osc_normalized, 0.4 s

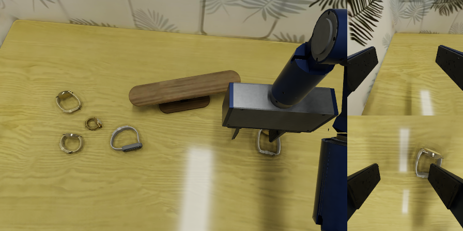R 453 -221 64, 2 0 -100, 1 -100 0, 72. L 389 401 142, 93 1 -36, 2 -100 1, 86. Camera 271 -94 561, 39 8 -92, 10 -99 -5

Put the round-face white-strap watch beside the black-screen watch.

[0.027, -0.248, -0.044, 0.007, 0.032, -0.045, -0.66, 0.000, 0.000, 0.000, 0.000, 0.000, 0.000, -1.00]
